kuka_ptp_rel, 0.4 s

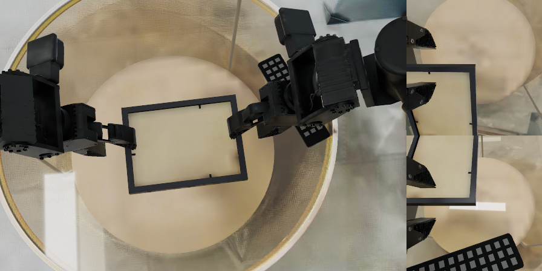R joints -30 -21 32 -70 -102 67 -47, 393 -69 33, 1 40 -92, -2 -92 -40, 20. L joints -36 33 -40 -68 101 70 32, 399 151 34, -1 -39 -92, -2 -92 39, 21. Camera 160 39 920, 26 -4 -97, -14 -99 0

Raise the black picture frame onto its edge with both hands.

R: PTP_REL {A1 -0.27, A2 0.58, A3 0.93, A4 1.28, A5 2.15, A6 -0.72, A7 2.31}
R: GRIP(18.7)
L: PTP_REL {A1 -0.08, A2 -0.53, A3 -0.89, A4 1.14, A5 -2.26, A6 -0.76, A7 -2.38}
L: GRIP(19.1)
